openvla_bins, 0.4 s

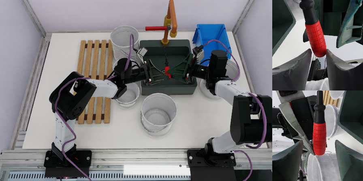R 155 -78 901, -87 -27 40, 32 30 90, 52. L 128 -60 901, 96 -22 14, 11 -13 -99, 22. Camera 943, -1 -48 -88

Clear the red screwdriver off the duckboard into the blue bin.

121 126 132 128 128 128 154 128 128 128 128 128 128 0
